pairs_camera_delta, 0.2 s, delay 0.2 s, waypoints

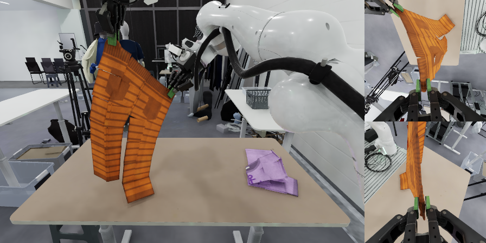R -51 -114 710, -65 76 4, -53 -50 68, 13. L -202 -242 524, -23 70 68, -15 66 -73, 11. Camera 563, -1 -92 -40

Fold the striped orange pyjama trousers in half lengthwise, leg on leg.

R: position x=+46 y=-34 z=-44 rotation rx=+1.0 ry=+13.9 rz=-7.1 grip=-12 | L: position x=+4 y=+9 z=-16 rotation rx=-2.3 ry=+1.9 rz=-6.8 grip=-11
